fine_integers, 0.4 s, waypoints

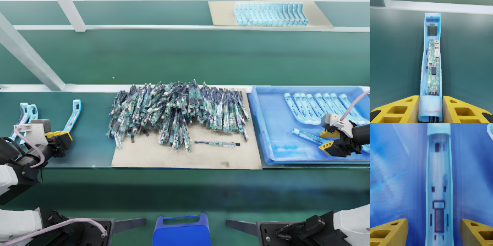R 286 -486 23, 16 40 -90, 89 -45 -4, 46. L 300 447 29, 88 -2 -48, 0 -100 5, 20. Camera 57 -1 559, 49 1 -87, 2 -100 -1
28580,-48582,2345,-24207,-14744,-5117,4610,30011,44722,2946,26665,415,15900,2034

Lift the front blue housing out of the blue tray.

28937,-48940,1625,-24350,-14939,-5243,4624,29983,44773,446,26673,505,15856,816
